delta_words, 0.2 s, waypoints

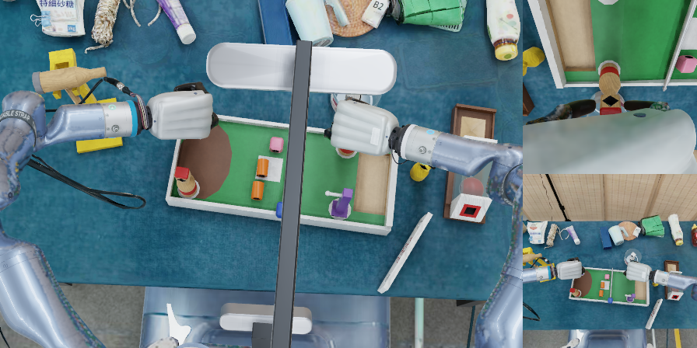R 167 1109 406, 2 97 25, -99 -2 15, 35, tips -7 94 119, -23 120 145, -25 79 89, -39 79 74, -58 82 68. L -123 1095 445, 4 91 40, 99 1 -11, 28, tips 3 96 121, 24 118 144, 24 77 86, 39 75 74, 56 75 66. Camera 1244, 0 96 28, 100 0 0

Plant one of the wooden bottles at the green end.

R right 0 tipaway 0 open 8 L down 1 tipaway 0 open 9
